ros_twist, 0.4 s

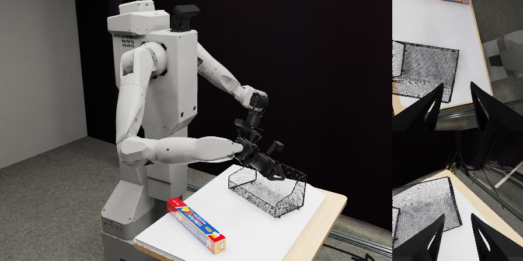R 689 -250 196, 53 57 -62, 73 -68 0, 54. L 463 -39 202, -10 -41 -91, -95 30 -3, 54. Base. Camera 1077 -1578 871, -46 82 -34, 87 49 0

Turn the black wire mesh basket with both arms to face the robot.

right_twist: {linear: {x: 0.000, y: 0.000, z: 0.000}, angular: {x: 0.00, y: 0.00, z: 0.00}}
right_gripper: {position: 0.053}
left_twist: {linear: {x: 0.000, y: 0.000, z: 0.000}, angular: {x: 0.00, y: 0.00, z: 0.00}}
left_gripper: {position: 0.054}
cmd_vel: {linear: {x: 0.044, y: 0.026}, angular: {z: 0.005}}
